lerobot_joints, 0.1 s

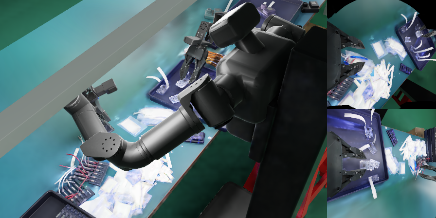R joints -10 -52 18 -124 5 40 79, 378 -175 72, 1 54 -84, 100 -2 0, 40. L joints -47 51 -46 -86 -4 -7 -94, 435 246 80, -20 -37 -91, -86 50 -1, 53. Camera -427 951 1253, 45 -55 -70, -77 -64 0
{"right_j1.pos": -10.2, "right_j2.pos": -51.9, "right_j3.pos": 17.6, "right_j4.pos": -123.9, "right_j5.pos": 4.5, "right_j6.pos": 39.9, "right_j7.pos": 78.8, "right_grip.pos": 37, "left_j1.pos": -46.8, "left_j2.pos": 51.3, "left_j3.pos": -45.6, "left_j4.pos": -85.8, "left_j5.pos": -4.2, "left_j6.pos": -7.4, "left_j7.pos": -93.5, "left_grip.pos": 49}

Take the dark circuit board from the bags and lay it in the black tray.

{"right_j1.pos": -8.1, "right_j2.pos": -52.9, "right_j3.pos": 16.9, "right_j4.pos": -120.3, "right_j5.pos": 4.9, "right_j6.pos": 36.0, "right_j7.pos": 77.3, "right_grip.pos": 25, "left_j1.pos": -49.4, "left_j2.pos": 49.9, "left_j3.pos": -46.8, "left_j4.pos": -78.3, "left_j5.pos": -5.3, "left_j6.pos": -16.5, "left_j7.pos": -95.4, "left_grip.pos": 50}
